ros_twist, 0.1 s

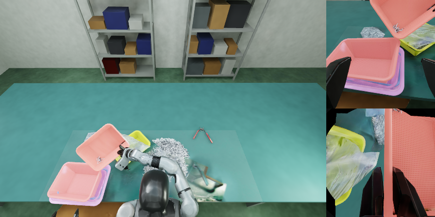R 280 255 257, 31 74 -60, 17 58 80, 9. L -27 397 319, 95 16 -27, 15 -99 -6, 82. Camera -75 -26 1082, 66 3 -75, 4 -100 0

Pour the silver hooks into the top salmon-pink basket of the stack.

right_twist: {linear: {x: 0.000, y: 0.020, z: -0.006}, angular: {x: 0.15, y: 0.00, z: 0.04}}
right_gripper: {position: 0.000}
left_twist: {linear: {x: 0.000, y: 0.000, z: 0.000}, angular: {x: 0.00, y: 0.00, z: 0.00}}
left_gripper: {position: 0.082}
